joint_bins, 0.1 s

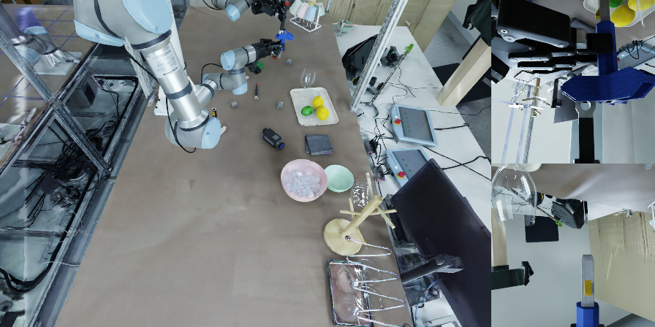R joints 23 -48 84 -9 57 -155, 544 48 335, 79 61 -7, -60 79 8, 20. L joints -44 -123 -111 -144 -97 -211, 536 44 461, 54 -76 -35, 80 60 -6, 13. Camera 439 -1150 1009, -3 58 -82, 100 6 0

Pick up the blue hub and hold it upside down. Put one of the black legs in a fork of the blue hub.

128 128 128 128 128 128 1 129 128 128 127 129 128 1
